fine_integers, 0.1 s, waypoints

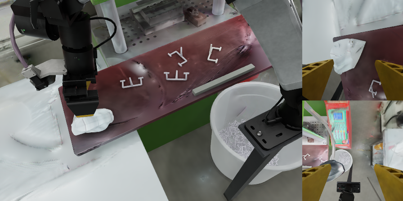R 272 -241 389, 49 2 -87, 1 -100 -1, 94. L 238 595 137, -15 30 -94, 97 -13 -19, 89. Camera -112 535 520, 57 -16 -81, -41 -90 -11
27226,-24112,38930,-30258,-168,-7887,9392,23792,59469,13725,-21411,-18200,-1160,8939

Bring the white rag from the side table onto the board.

27227,-24109,38949,-30255,-178,-7899,9400,24886,58874,12470,-21636,-18040,-792,9204
